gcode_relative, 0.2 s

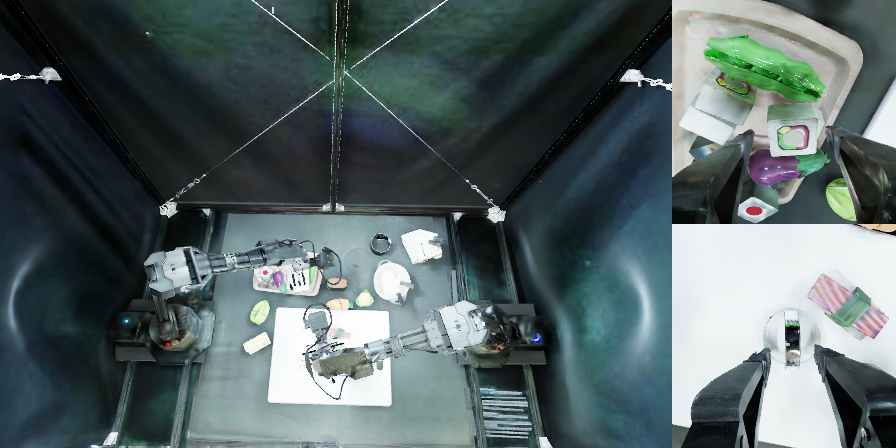R -58 26 82, 33 8 -94, 25 -97 0, 33. L 162 118 46, -1 2 -100, -97 -23 0, 55. Camera -211 12 1240, 43 -2 -90, 1 -100 2

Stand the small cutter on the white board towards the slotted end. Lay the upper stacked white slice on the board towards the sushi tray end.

T1 G91 G1 X-2.1 Y2.0 Z2.9 A0.9 B0.3 C0.3 S32.4
T2 G91 G1 X0.0 Y-2.1 Z0.7 A-0.9 B-0.4 C0.2 S53.8
